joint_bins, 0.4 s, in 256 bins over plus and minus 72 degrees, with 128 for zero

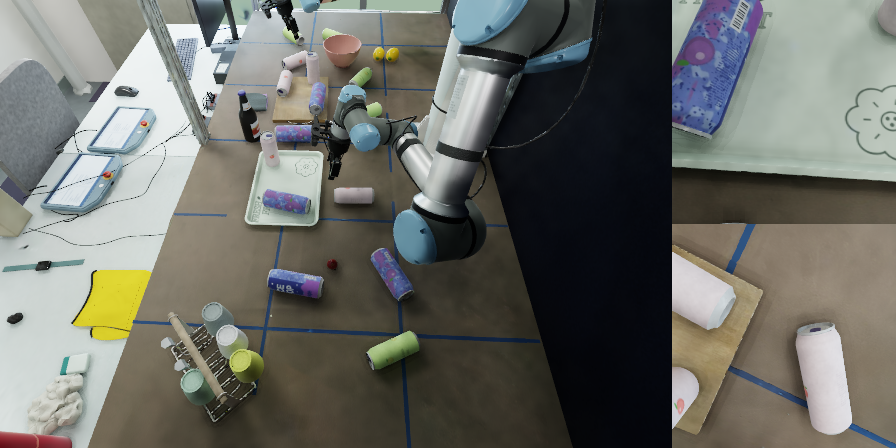R joints 70 -58 80 -110 128 -10, 638 -537 183, -18 -13 -97, 47 -88 3, 87. L joints -31 -109 -111 -96 -98 -73, 433 251 101, 24 2 -97, 7 -100 0, 88. Camera 379 1110 1009, 2 -57 -82, -100 -3 -1

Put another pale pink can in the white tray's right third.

122 144 91 135 116 117 254 128 136 123 128 120 130 254
